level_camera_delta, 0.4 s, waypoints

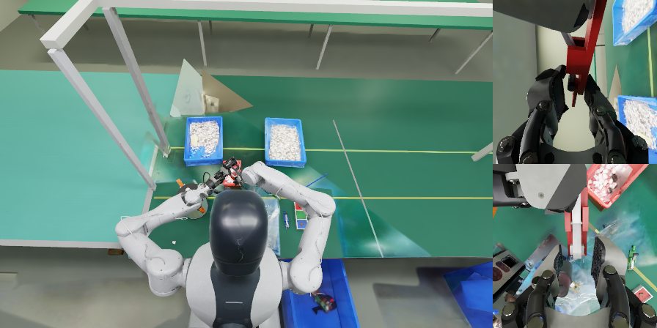R -22 1077 601, -35 87 34, 72 1 70, 36. L -78 1075 654, 71 -1 71, -3 100 5, 19. Camera 1408, 2 84 55, 100 -2 0

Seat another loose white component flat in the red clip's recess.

R487497513508500509501 L500500500500500500488
